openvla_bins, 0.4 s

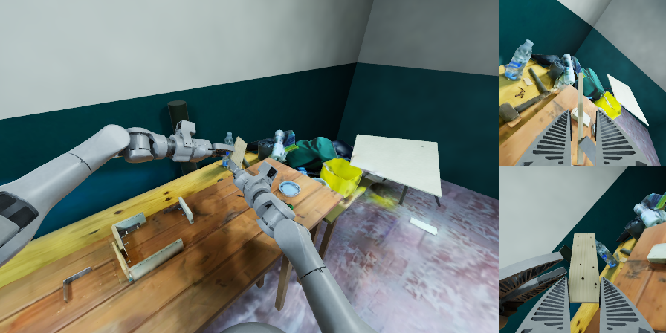R -53 2 803, -36 -38 85, 66 54 53, 56. L -89 -59 805, 65 0 76, 73 -28 -62, 43. Base. Camera 597, 1 -83 -55

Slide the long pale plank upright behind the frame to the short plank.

128 128 128 128 128 128 32 139 135 143 125 129 128 94 128 128 128
